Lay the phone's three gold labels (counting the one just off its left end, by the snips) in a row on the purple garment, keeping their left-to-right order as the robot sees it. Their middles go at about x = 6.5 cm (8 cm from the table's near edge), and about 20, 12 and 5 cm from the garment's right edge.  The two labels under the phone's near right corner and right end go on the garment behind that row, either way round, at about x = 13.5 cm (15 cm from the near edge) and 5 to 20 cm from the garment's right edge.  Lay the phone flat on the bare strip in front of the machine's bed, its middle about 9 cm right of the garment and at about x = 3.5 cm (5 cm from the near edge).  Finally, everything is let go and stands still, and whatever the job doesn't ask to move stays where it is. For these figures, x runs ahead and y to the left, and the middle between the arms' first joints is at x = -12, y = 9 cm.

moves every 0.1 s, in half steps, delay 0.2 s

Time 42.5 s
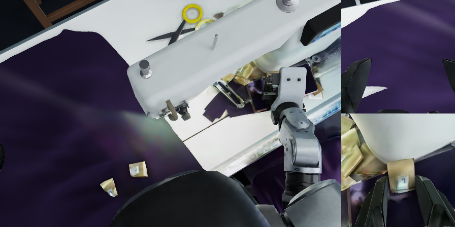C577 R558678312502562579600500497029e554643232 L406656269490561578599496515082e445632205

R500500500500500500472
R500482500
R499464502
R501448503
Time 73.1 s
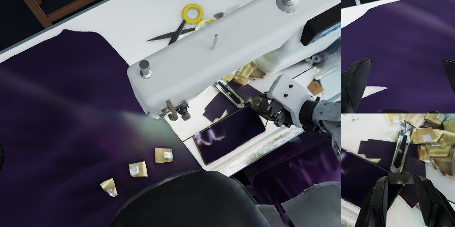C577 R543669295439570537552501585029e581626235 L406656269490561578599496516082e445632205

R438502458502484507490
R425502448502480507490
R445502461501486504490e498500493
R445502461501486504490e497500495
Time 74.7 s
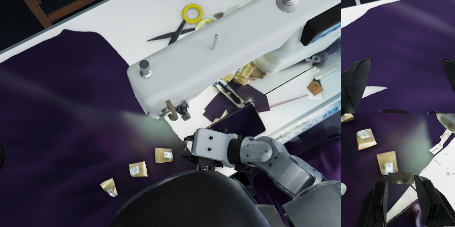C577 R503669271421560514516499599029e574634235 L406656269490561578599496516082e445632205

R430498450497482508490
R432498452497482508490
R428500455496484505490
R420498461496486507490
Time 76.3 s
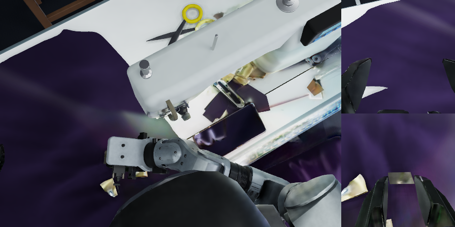C577 R465672267418557504505500600029e543644247 L406656269490561578599496516082e445632205

R475498487498496506490
R480498485500496506490
R480498483500496506490
R483500482500496506490
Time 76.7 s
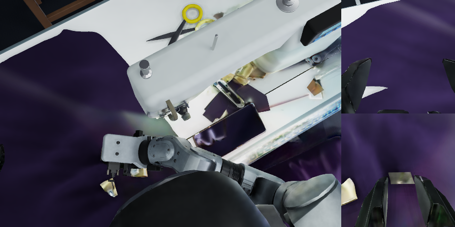C577 R463675269418558505506500600029e541644248 L406656269490561578599496516082e445632205

R483500480498494506490
R482494479498494506514
R483490482498496506513
R483488482498496506511
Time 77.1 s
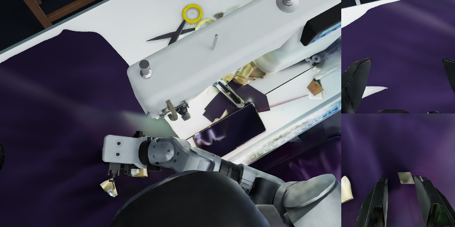C577 R462677269418557505506499600030e541644248 L406656269490561578599496516082e445632205

R483488480498496506500
R483486480498494506500
R483486480499494504500
R487490483
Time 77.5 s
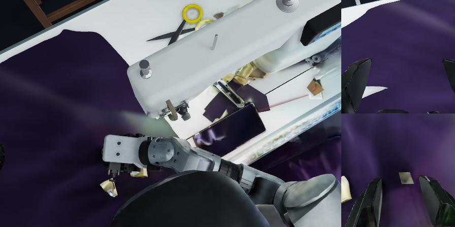C577 R462677269418557506506499600041e541644248 L406656269490561578599496516082e445632205

R490492491
R493492496
R496494499
R498496499
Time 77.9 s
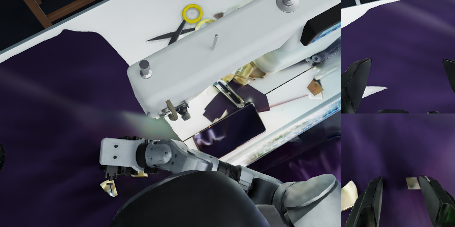C577 R461676267417556504505500600041e540644248 L406656269490561578599496516082e445632205

hold
hold
hold
R504482501
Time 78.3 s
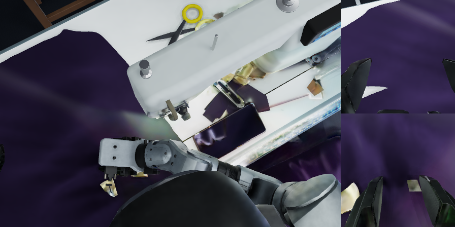C577 R460676267417556504504500600041e540644248 L406656269490561578599496516082e445632205

R508462501
R532464498
R555478499
R573492497
R577494496
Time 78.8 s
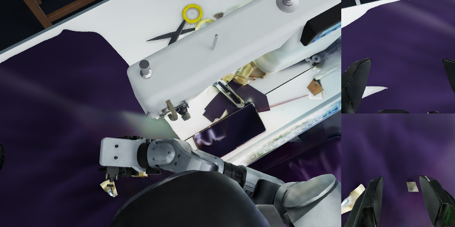C577 R463671266417555503504500600041e542644247 L406656269490561578599496516082e445632205

R562496497
R559492499
R568496497
R566498499
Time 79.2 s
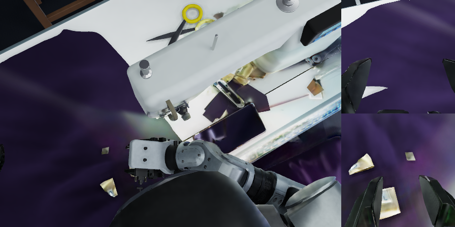C577 R476670265417556503504500600041e554643244 L406656269490561578599496516082e445632205

R564494504501504504500
R570494511501506504500
R563498512499506502500
R560494522501508503500
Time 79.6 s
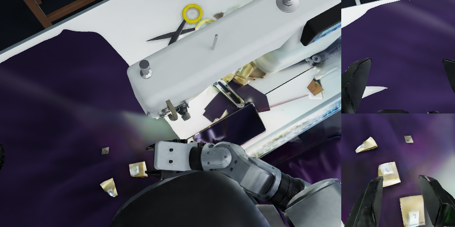C577 R488670265417556504505500600041e564640240 L406656269490561578599496516082e445632205

R568496529501512503500
R565498526500512500500
R563498533502512501500
R569502540500516500500
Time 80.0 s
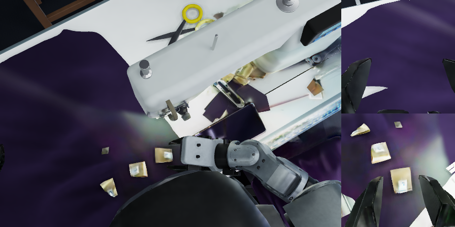C577 R499669268416554508510501600041e572635236 L406656269490561578599496516082e445632205

R566504536501514498500
R567502539499516497500
R575504542499518496500
R579506541499520496500
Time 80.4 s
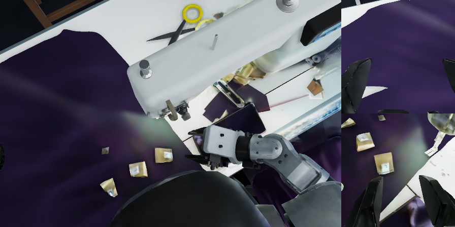C577 R508669274417553515517500599041e576631233 L406656269490561578599496516082e445632205

R581504541499522496500
R585504543498522493500
R589506544497524491500
R567506533498518493500
